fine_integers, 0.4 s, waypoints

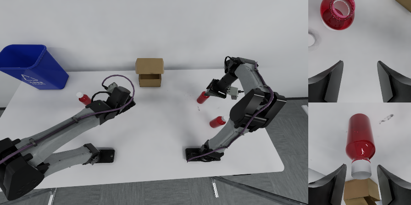R 373 -377 133, -2 4 -100, -87 49 4, 55. L 282 133 131, 67 -4 -74, 37 -85 38, 61. Camera -1 1 728, 44 -3 -90, -1 -100 3
37292,-37741,13259,-15787,27124,760,5498,28235,13305,13089,26353,7238,9940,6063

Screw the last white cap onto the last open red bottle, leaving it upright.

37269,-37672,16946,-15775,27101,753,5564,23524,20686,11053,25980,14163,6215,6024
